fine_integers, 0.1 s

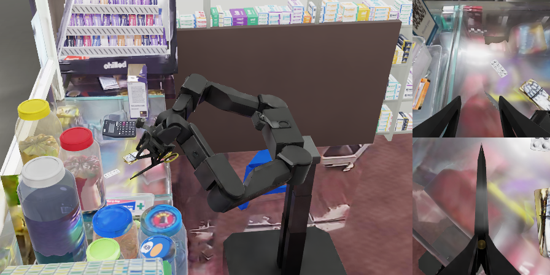R 637 113 14, 33 30 -90, 66 -75 0, 9. L 688 207 133, 78 -1 -63, -1 -100 0, 47. Base. Camera 603 1619 1151, -9 -82 -56, -99 11 0
63742,11322,1352,-27216,-10264,-6388,897,68817,20680,13253,28321,-168,13466,4659,0,0,0

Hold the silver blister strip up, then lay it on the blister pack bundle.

63666,10713,2522,-27302,-10607,-5943,167,68959,20373,12291,28341,265,12960,4596,0,4,0
